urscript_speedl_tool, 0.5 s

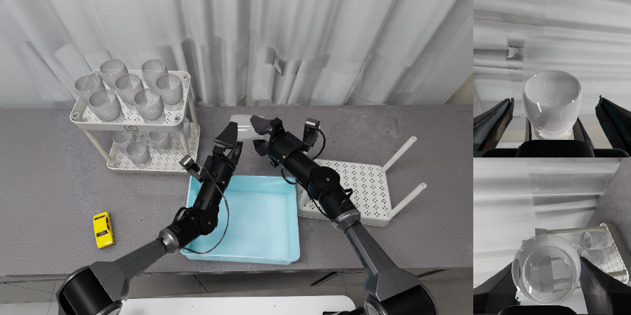R 49 582 442, -61 17 78, 10 98 -14, 62. L -1 589 427, 36 -19 91, -15 -98 -15, 92. Camera 852, 0 85 52, 100 0 0

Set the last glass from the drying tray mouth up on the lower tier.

speedl(in_tool([0.000, 0.000, 0.000, 0.00, 0.00, 0.00]), a=5) # right
rq_move(123) # right
speedl(in_tool([0.001, 0.002, 0.024, -0.01, 0.02, -0.03]), a=5) # left
rq_move(24) # left
